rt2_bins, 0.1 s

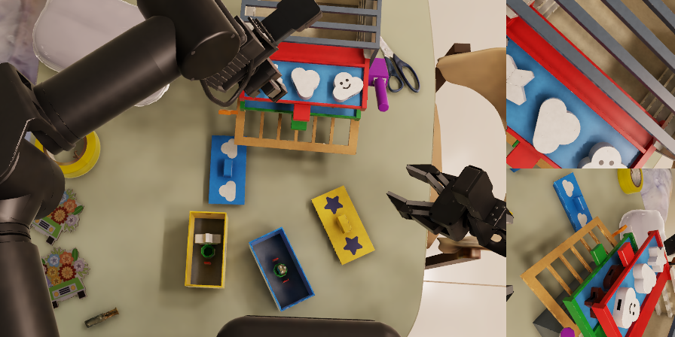R 368 -193 200, 46 68 -57, 83 -56 0, 49. L 528 46 256, 25 -23 -94, -78 -63 -5, 60. Camera 163 45 1168, 22 1 -97, 5 -100 0

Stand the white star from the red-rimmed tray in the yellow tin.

0 128 128 128 128 128 128 136 129 129 126 129 128 128 110
